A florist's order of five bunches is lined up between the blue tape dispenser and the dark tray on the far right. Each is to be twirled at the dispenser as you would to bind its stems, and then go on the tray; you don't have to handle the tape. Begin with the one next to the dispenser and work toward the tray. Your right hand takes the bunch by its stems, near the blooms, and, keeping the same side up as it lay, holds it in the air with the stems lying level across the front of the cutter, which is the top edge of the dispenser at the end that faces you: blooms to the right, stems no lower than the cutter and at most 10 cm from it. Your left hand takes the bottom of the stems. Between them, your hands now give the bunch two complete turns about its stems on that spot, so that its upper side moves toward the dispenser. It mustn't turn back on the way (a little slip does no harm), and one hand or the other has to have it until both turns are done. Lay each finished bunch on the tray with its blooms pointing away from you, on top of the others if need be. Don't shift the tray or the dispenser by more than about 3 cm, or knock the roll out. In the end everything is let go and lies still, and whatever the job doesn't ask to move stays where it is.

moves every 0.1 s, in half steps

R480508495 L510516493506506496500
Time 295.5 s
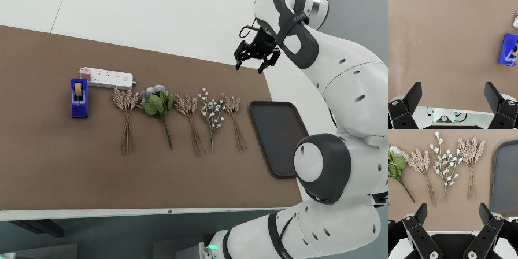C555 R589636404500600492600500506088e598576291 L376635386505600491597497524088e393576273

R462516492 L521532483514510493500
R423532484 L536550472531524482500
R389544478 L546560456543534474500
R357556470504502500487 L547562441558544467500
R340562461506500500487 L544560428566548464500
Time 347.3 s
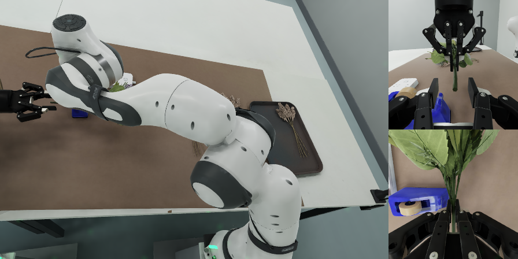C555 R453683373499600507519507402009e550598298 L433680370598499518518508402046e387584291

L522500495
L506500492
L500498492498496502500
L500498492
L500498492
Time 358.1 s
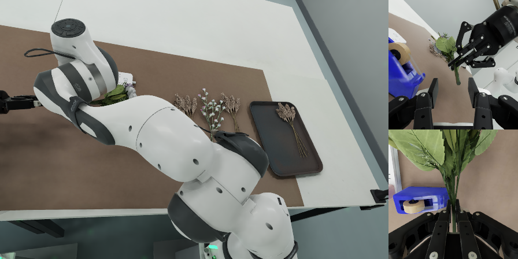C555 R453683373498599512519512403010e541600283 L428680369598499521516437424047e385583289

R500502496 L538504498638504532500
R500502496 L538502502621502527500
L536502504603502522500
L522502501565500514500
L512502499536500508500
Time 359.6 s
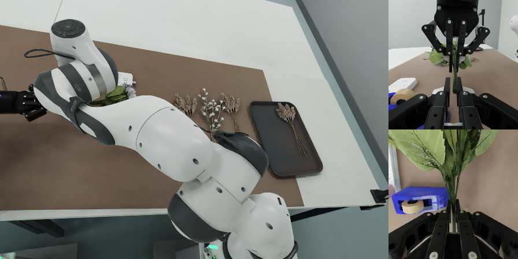C555 R453683373498599512519512403010e541600283 L435681370598500519519507402009e386583289

L498500496500500500489
L498498498502500500493
L498498498502500500494
L498498498502500500494
hold
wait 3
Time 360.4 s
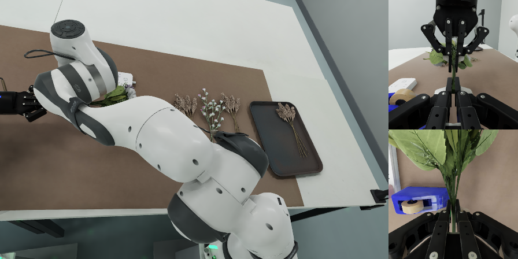C555 R453683373498599512519512403010e541600283 L435681369598500519519507402007e386583289

hold
R500498500500500500531
R500498500500500500531
R500498500500500500531 L498498500474500497494
R500498500500500500521 L500498500450500491494
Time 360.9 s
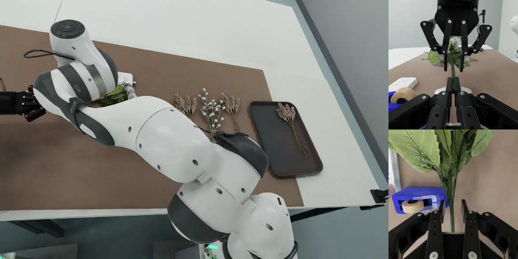C555 R453683373498599512519513403036e541600282 L434681369598499520520503402006e386583289

R500500500504500500509 L502498498409502483494
R500500500508500502500 L506498498379502477494
R500500502516500503500 L506498498359502472494
R504500500522498503500 L506498498351502472494
R508500500528498504500 L506498498347502472494
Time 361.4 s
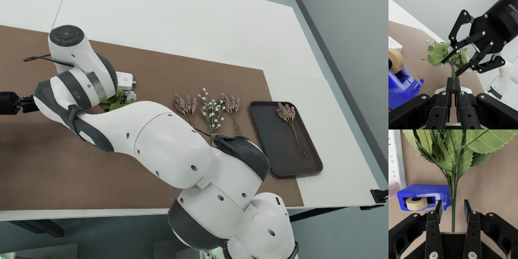C555 R452683374495598520518521404041e542599279 L434681369598499520514432428006e386583289

R510498497532498504500 L506496498347502472494
R512498497534498504500 L508496498349502472494
R514498495522498503500 L508496496389504480494
R512498497522498503500 L508496496387504480494
R512494503526498503500 L508498496377504477494
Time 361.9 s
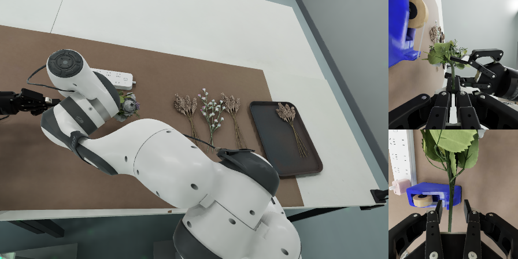C555 R452684373493593535517536408041e543596272 L434681370598499521500400493006e386583289

R512492505532498504500 L508498496359504474494
R510494501534498504500 L508498496351504472494
R508496496534498504500 L508498496349504472494
R506496500534498504500 L508498496347504472494
R504496506536498504500 L508498496345504471494
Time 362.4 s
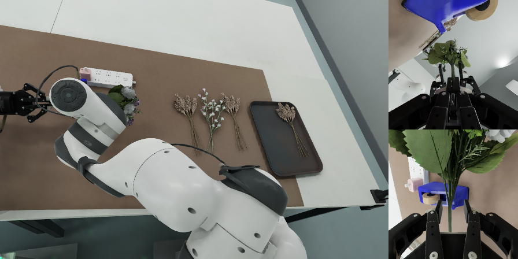C555 R453682372488583554515555418041e544595262 L434681370598499521482443580006e386583289

R501498512538498504500 L508498496349506472494
R499498514530500502500 L508498496389506480494
R497498516530500500500 L508498496389506480494
R495494518526500499500 L508496496377506477494
R495492518526498499500 L508496496359506472494
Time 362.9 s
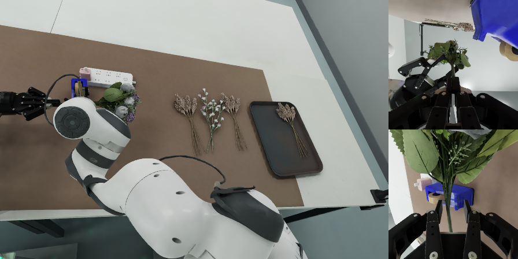C555 R453683372486574565512567426041e542598254 L434681369598499521479520596006e386583289

R495494516520498497500 L508496496351506470494
R495494514516498497500 L508496496347506470494
R493492514512498497500e481526481 L508496496347506470494
R493492514510498497500e483524485 L508496496345506469494
R491492512508498496500 L508496496346506467494
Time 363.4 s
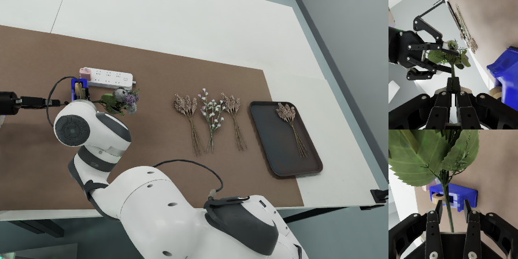C555 R454683373486571569512570430041e541600251 L434681369598500521490588547006e386583289

R492496508506498496500 L508496496346504467494
R492498506 L508496496346504467494
R492498504 L510496497346504467494
R492496504 L510496497365504471494
R496498502 L510496497385504476494
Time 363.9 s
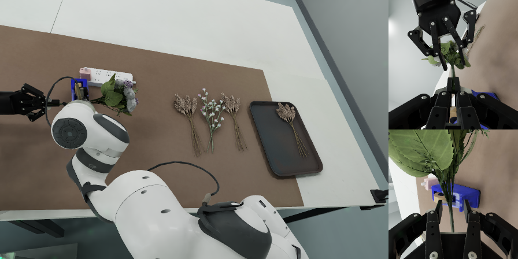C555 R453682374486569571513573432041e539603250 L434681369598500521511586450006e386583289

L510496497423504484494
L512496497455504489494
L512496497476504495494
L512496497486504495494
L512496497488504497494
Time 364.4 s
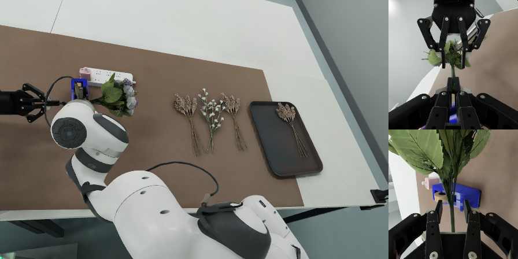C555 R453682374486569571514573433041e539603250 L434681369598500521514571432006e386583289

L512496497490504497494
L510496499492504498494
L506496500
R502502500498500500460 L502496502
R500500500498500500460 L498496504
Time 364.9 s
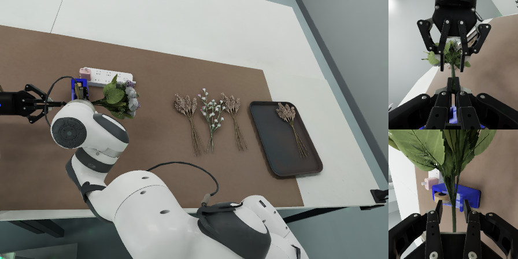C555 R453682374486569571514573433033e539603250 L435681369598500519514568428006e387583289

R500500500498500502460e498504496 L498498504
R498500498498500502475e498504496 L498498504
R498500498500500500489 L500498504
R498500498500500500489 L500498504
R498500498502500500490 L500498504
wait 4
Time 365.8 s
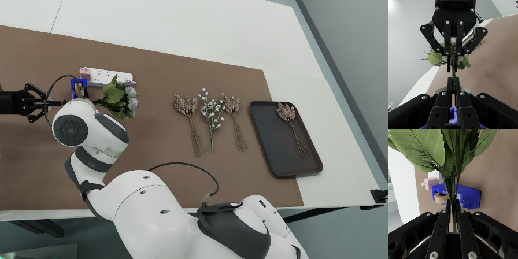C555 R453682375486569571513572432011e539603250 L435680369598500519514568428006e387583289

R498502496
R498502496
R498502496
R498502496
R498502496
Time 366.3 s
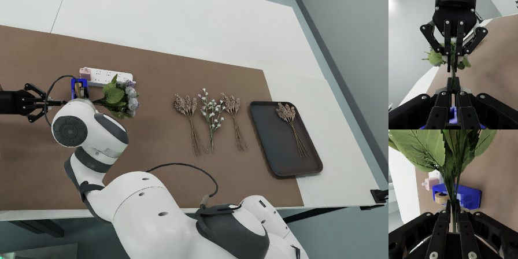C555 R453682375486569571513572432011e538604249 L435680369598500519514568428007e387583289

R498502496
R498502496
R498502496
R498502496
R498502496 L500500500500500500540
R498502496 L500500500500500500540
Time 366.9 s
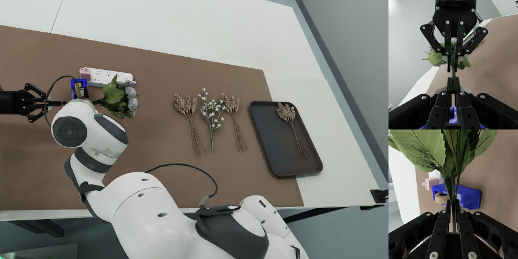C555 R453682375486569571514573433011e538604249 L435680369598500519514568428007e387583289

R498502496 L488500499502500500540
R504498504 L478502493502500500526
R511496515492502500490 L455504486524500503513
R513496517484504497490 L433506478546500509500
R511496513468502494490 L415508473587502517500
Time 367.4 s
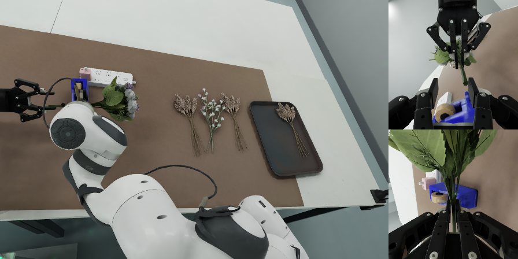C555 R453683373487570570514572432011e538604248 L431679370598500520513575435047e385583289

R502494506452500491490 L409508471617502522500
R494486502442496493490 L425510474635502527500
R490474501438496497490 L441514477643504528500
R488468501438496497490 L467516482647504528500
R490468499440496497490 L483516485647506530500
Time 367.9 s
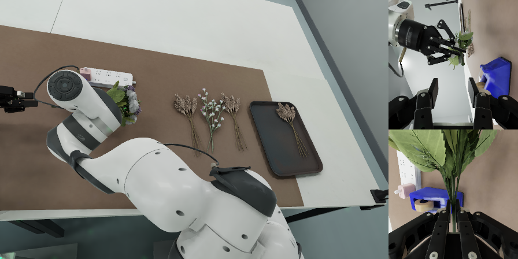C555 R454686373495590542517543411011e541598265 L417678367598501521495597522047e381583287

R490472499442496495490 L493518488649506530500
R490476501444496495490 L497520488649506530500
R492480504446496493490 L497520488645504528500
R491482512464496496490 L497520488605504520500
R491486518466498494490 L497520488605504520500
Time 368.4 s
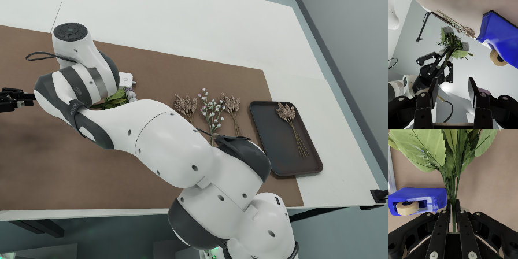C555 R454684370498600509518509402011e541600281 L417678367598500521481543588047e381583287

R491494518468498492490 L497520488617504522500
R493496516468498492490 L497520488633504527500
R516492529480498495490 L497520488641504530500
R542490536490498495490 L499520488645504530500
R586482543 L499522488645504530500
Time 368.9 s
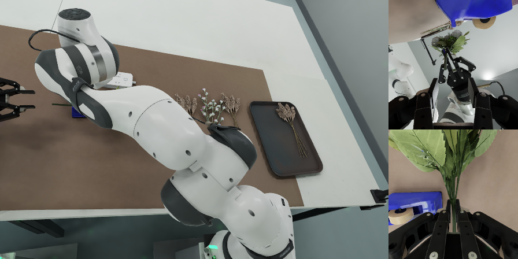C555 R456685372501600494519493402011e540605290 L417678367598499521481456588047e381583287

R622474543 L499522488646504532500
R665466553 L499522488643502530500
R638464540 L497522488603502524500
R652462538500496502490 L497524488605502524500
R662464543502488502490 L499524488615502526500
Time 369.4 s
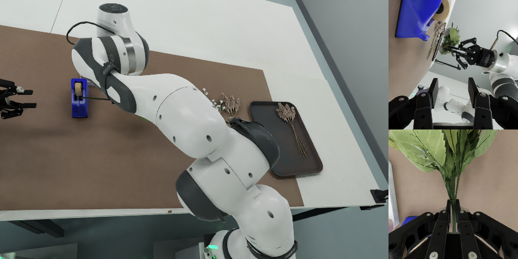C555 R476682381502600492519492402011e546599291 L417677367598499521492407535047e380583287

R683468558506482500490e600418499 L499524488635502529500
R697472567506474500490e606424506 L499524488643502530500
R701476569504470502490 L499524488644502532500
R699478569504462504490 L499524488646502532540
R698480571506458504490 L499524488643502530540
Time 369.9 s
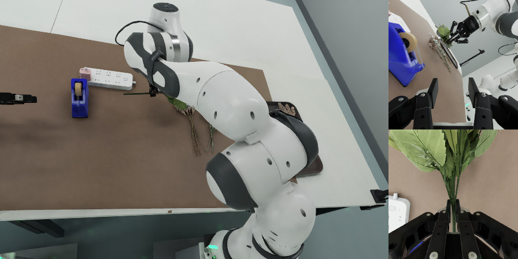C555 R509680395503600494534494406011e559589293 L417677367598499520510415448047e380583287

R642484546506468502490 L499524488605502522540
R640484544508466502490 L499526488605502524528
R648484548508458500490 L499526488617502524514
R675484558510448501490 L499526488615502524500
R697484561510444501490 L499526488601502522500
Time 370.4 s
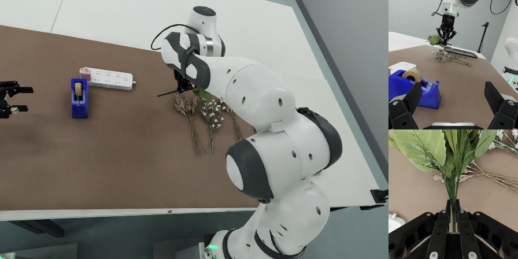C555 R536680406503600498557497418011e568585296 L417677367598499520520478404088e380583287

R707482555510442503490 L499526488565502514500
R706480547510440503490 L499524488536502508500
R702480535512438503490 L499524488516502505500
R701480525512436503490e597470493 L499524488508502502500
R702482511512436503490 L499524488
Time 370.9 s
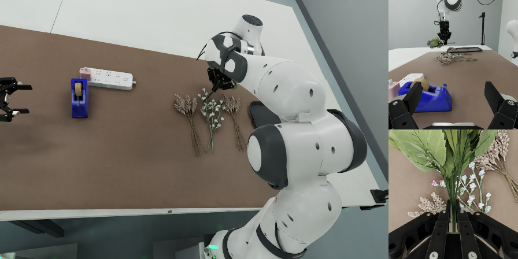C555 R579680417501600504586501448010e581582299 L417677367598499521521506402088e379583287

R700480501512436503490 L499524488
R697480489512438503490 L499522490
R693478479512440503490 L500518492
R692480464510444503490 L500510496
R691480454510446503490 L502504498
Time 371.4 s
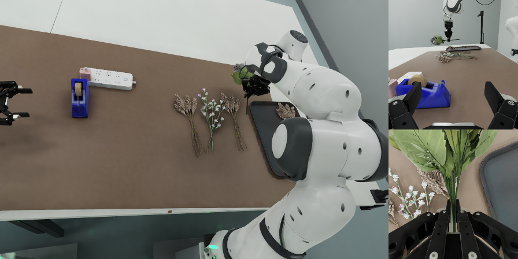C555 R613680416498600507598503481010e592579299 L417680366598499520520507402088e378584288

R686480440510450503490
R680482432512454505490
R675482419512460507490
R669482413512466507490
R665482407510474507490
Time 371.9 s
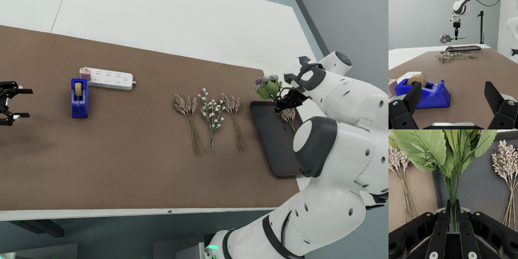C555 R653680402496599509599503512010e603577295 L417681366598499520520507402088e378585288

R662482403510480507490
R660486401508486506490
R660488399506492506490
R654516402504496506490
R651544408e530520544
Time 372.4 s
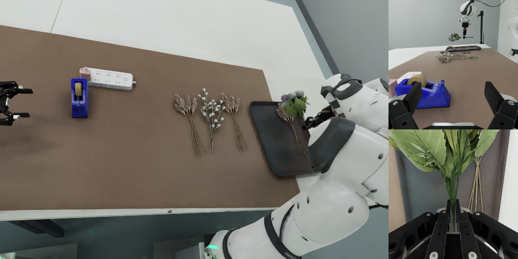C555 R684680384492599514598506519010e610577294 L417681366598499520520507402088e378585288

R622592431e522534575
R593632451
R557634479496500496490
R534626494494498494490
R522594501496498494490
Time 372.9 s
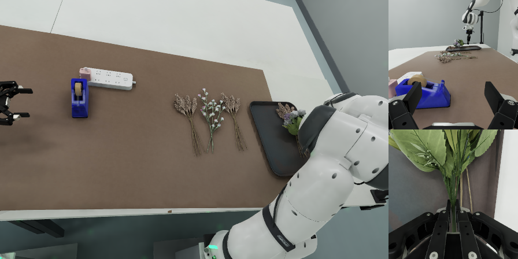C555 R696702375491599512598507519010e612584307 L417681366598499520520507402088e378585288

R516562505
R516528503
R516506501
R516496499
R516494499
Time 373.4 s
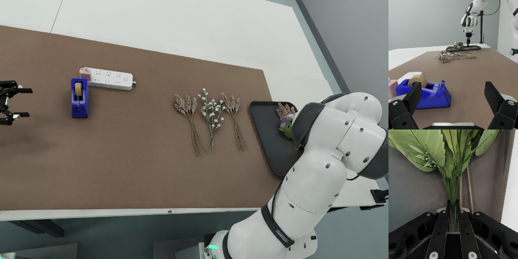C555 R696708376492599511598506519010e612587312 L417680366598500520520508402088e378584288

R514494501
R514494501
R512494501
R508492502
R502492504
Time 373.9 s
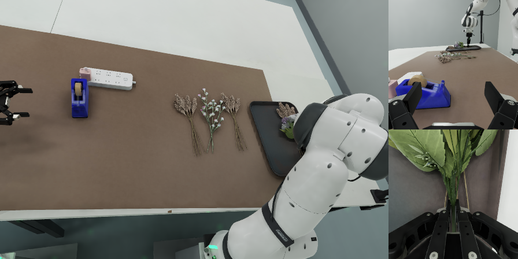C555 R698708375493599512598505519010e614587312 L417680366598500520520508402088e378584288

R498492504
R494494504
R494494502
R494496500
R496496498
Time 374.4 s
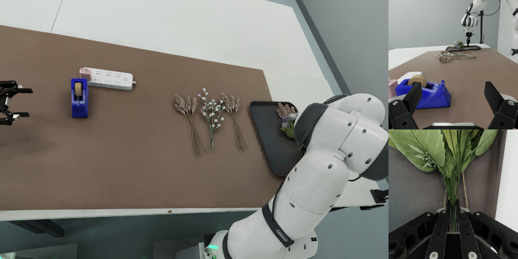C555 R699707376493599513598505520010e614587312 L417680366598500520520507402088e378584288

R496498498
R496500496
R496502496
R496502496
R496502496
R496502496
R498500498
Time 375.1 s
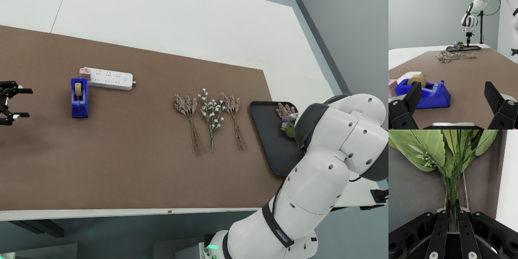C555 R698707376492599513598505520010e614587312 L417680366598500520520507402088e378584288

R498500498
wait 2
R500498500500500500517
R500498500498502500517
R500498500498500500517
R500500500498500500508
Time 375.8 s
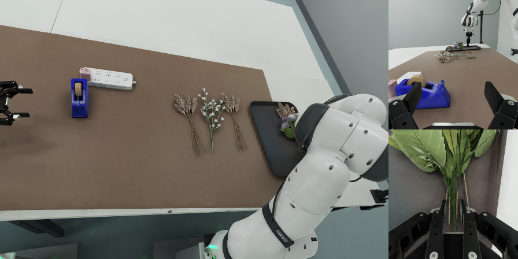C555 R698707376492599513598505520027e614586311 L417680366598500520520507402088e378584288

R500478498
R500456498
R494408498
R490370499
R456348504
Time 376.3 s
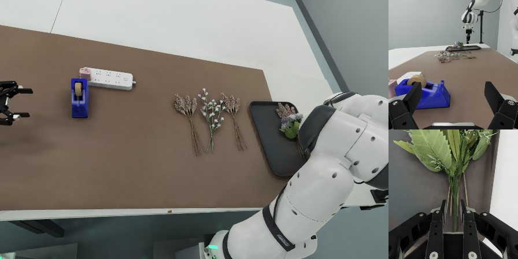C555 R697696376493599512598505521027e613583304 L417680366598500520520507402088e378584288

R421342508
R371380511
R335420513
R309464512502502504500
R303486511
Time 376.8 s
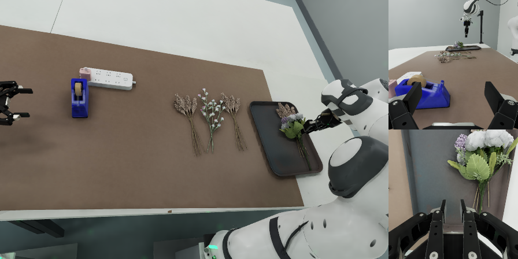C555 R673677379493599509598505520027e614574279 L417680366598500520520507402088e378584288

R307494513502502498506
R313498516500502496506
R317500516498502494510
R323502516496502492500
R327502517494504492507
